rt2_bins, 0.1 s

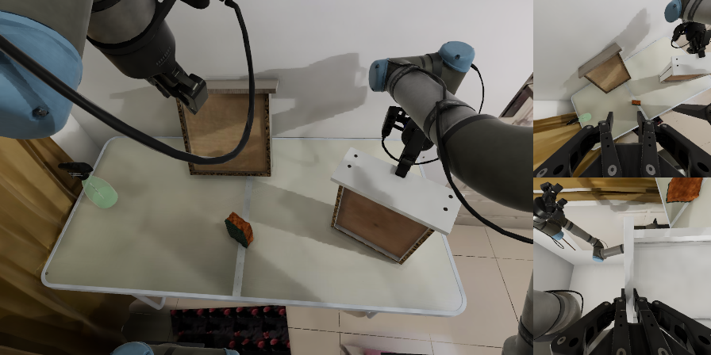R 403 -244 297, -87 50 -1, 1 -1 -100, 15. L 359 169 559, 39 0 -92, -49 -85 -21, 50. Camera 5 -1 853, 57 8 -82, 5 -100 -7

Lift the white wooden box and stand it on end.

0 128 128 127 129 129 128 254 128 128 128 128 128 128 109
